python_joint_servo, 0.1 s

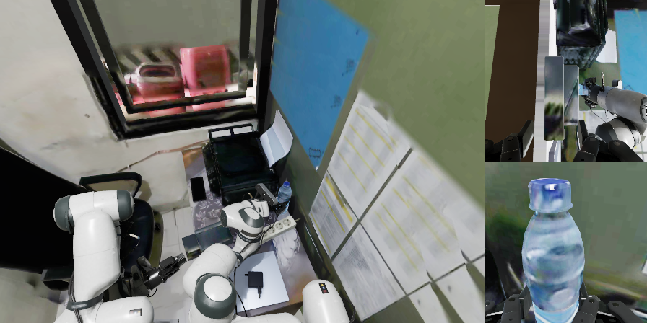R joints 100 74 -70 -134 -2 158 103, 570 -254 128, 52 -77 -36, -82 -57 2, 55. L joints 14 59 15 -149 -97 70 114, 313 200 16, 61 -79 3, -2 2 100, 57. Camera -115 -54 1175, 66 0 -75, 2 -100 2
right.servo_j([1.747, 1.298, -1.214, -2.337, -0.042, 2.751, 1.797])
right.gripper.move(0.055)
left.servo_j([0.251, 1.026, 0.266, -2.600, -1.698, 1.229, 1.984])
left.gripper.move(0.057)

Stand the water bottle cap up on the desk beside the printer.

right.servo_j([1.754, 1.325, -1.193, -2.332, -0.026, 2.746, 1.827])
right.gripper.move(0.015)
left.servo_j([0.201, 0.978, 0.216, -2.617, -1.780, 1.287, 1.944])
